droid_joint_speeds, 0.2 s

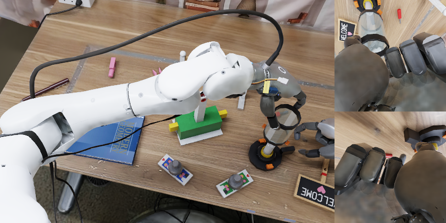R joints -43 -61 -33 -76 -17 41 11, 496 -226 62, -8 49 -87, -97 -25 -6, 29, tips -43 -145 235, -41 -181 234, -11 -138 135, 9 -142 131, 21 -151 119. L joints 4 35 65 -119 31 18 -47, 471 -125 229, -10 -14 -99, 87 -50 -2, 61, tips -61 138 231, -63 214 230, -18 148 133, 0 151 127, 13 162 117. Camera 28 57 903, 51 11 -86, 20 -98 0

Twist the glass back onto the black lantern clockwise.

[0.01, 0.01, -0.02, 0.02, -0.01, 0.00, 0.00, 0.67, 0.000, 0.000, 0.000, 0.000, 0.000, 0.000, 0.000, 0.000, 0.000, 0.000, 0.000, 0.000, 0.000, 0.000, 0.000, 0.11, -0.03, 0.13, 0.15, 0.11, -0.06, 0.21, 0.81, 0.000, 0.000, 0.000, 0.000, 0.000, 0.000, 0.000, 0.000, 0.000, 0.000, 0.000, 0.000, 0.000, 0.000, 0.000]
